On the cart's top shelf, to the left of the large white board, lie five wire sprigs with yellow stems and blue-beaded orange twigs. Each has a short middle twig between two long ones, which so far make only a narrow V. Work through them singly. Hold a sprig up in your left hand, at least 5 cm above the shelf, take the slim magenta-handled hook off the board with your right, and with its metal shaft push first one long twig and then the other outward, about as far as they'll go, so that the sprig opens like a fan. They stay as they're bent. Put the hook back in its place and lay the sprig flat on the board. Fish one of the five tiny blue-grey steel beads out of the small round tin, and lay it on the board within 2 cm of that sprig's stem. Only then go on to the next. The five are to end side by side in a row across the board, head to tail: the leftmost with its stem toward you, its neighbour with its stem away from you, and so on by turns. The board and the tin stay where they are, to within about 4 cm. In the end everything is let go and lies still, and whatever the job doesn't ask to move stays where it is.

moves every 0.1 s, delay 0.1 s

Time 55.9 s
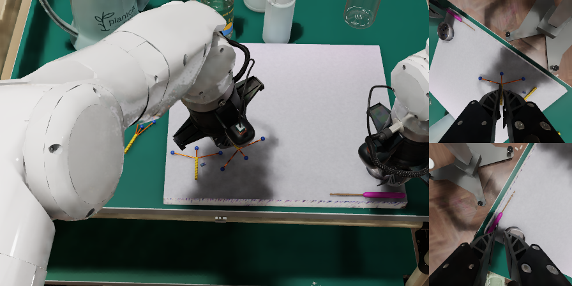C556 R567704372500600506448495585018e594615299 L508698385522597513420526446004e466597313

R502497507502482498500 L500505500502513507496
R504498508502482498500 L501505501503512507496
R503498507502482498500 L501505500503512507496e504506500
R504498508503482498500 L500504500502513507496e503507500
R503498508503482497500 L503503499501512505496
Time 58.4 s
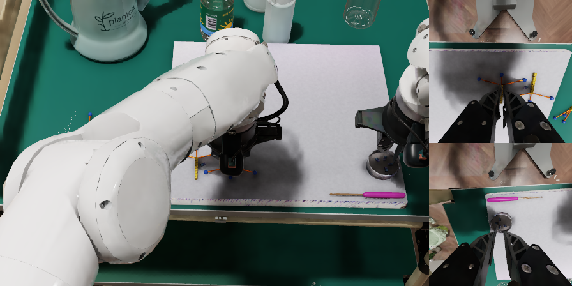C556 R570701382501599517400500507018e591609301 L507710386500599516400500500004e474612311

hold
hold
hold
hold
hold
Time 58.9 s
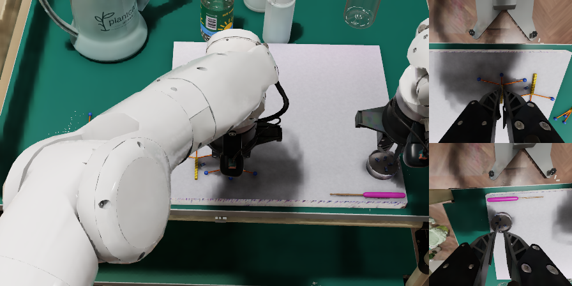C556 R570701382501599517400500507018e591609301 L507710385500599516400500500004e474612311

R500505497500500500493 L500500500499500500514
R499510494500500500493 L500500500499500500508
R500513492 L501493502501500500505
R500513493 L500486502
R501511496 L497478503501493498500
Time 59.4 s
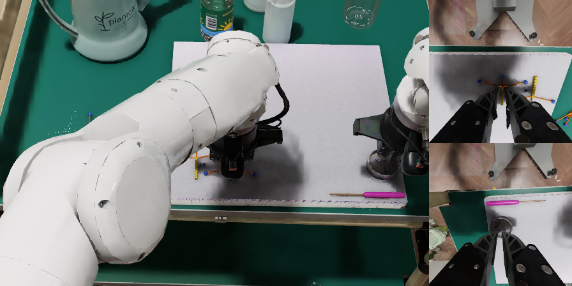C556 R570704381501598517400500507012e591610301 L508710384500599515400500500012e474612312

R500509498e496497502 L495476504502487497500
R501506500e496495503 L495480504502489498500
R502502501 L497484503501493498500
R501501502 L497486503501494498500e488491502
R500501501 L496486504501494499500e488492502
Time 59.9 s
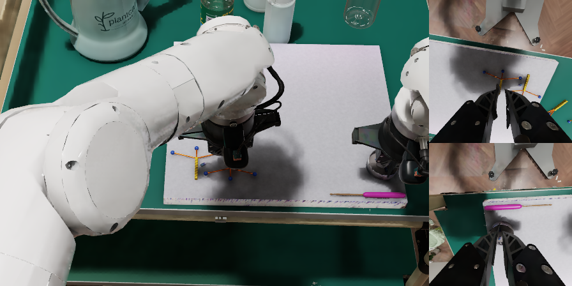C556 R570708380501599517400500507012e590610301 L505702385501598518401504483012e469602313

R500502500 L498488502501495498500
R500503500 L498489503501496499500
R500503500e496495502 L497489503501496499500
R500503500e496494503 L498489504501495499500
R502500501 L498491503501497499500
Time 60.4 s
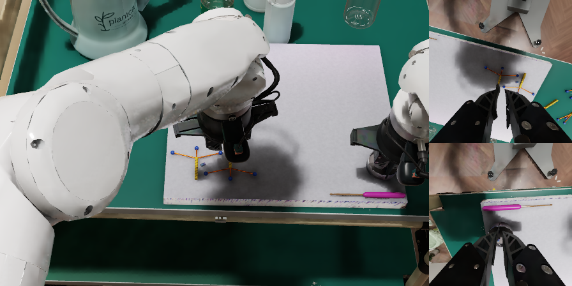C556 R570709380501599517400500507012e589610302 L505698384501598518403506475012e466598313

L499494503
L498495503
R499499501 L499496504
L499496505
L499496504
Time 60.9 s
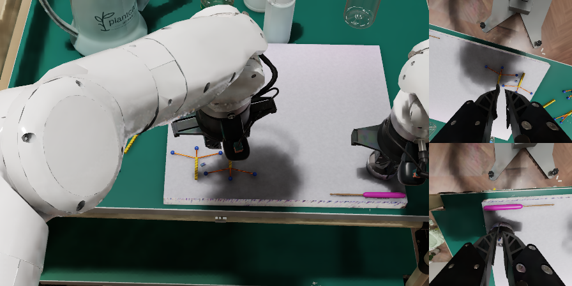C556 R570709380501599517400500507012e589609302 L504698384502598519404506474012e465597313

L500497503
L500498502
L500499502
hold
hold
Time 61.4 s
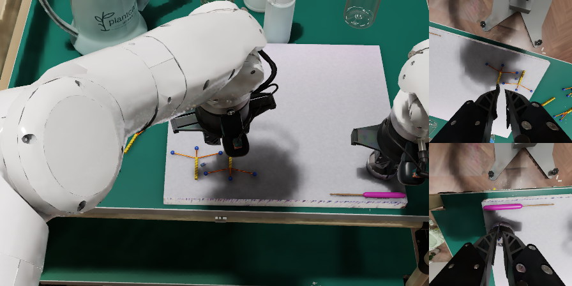C556 R570709380501599517400500507012e589609302 L504697385502598519404507474012e465597313

hold
R500500500500500500488 L500500500500476496504
R500500500500500500488 L500500500499453491500
L500500498499447489500
L499501499499447489500
